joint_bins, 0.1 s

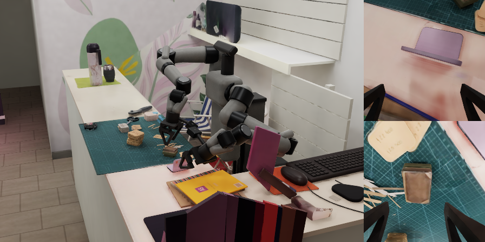R joints -92 6 -79 -109 1 48 -78, 318 152 75, 10 -9 -99, 67 74 0, 63. L joints 49 60 84 -129 38 21 -92, 305 364 61, 38 -63 -68, -90 -42 -11, 89. Camera 819 1704 757, -32 -88 -34, -94 34 0

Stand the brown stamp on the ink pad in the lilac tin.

129 127 127 129 127 129 129 183 128 128 128 128 128 128 128 255
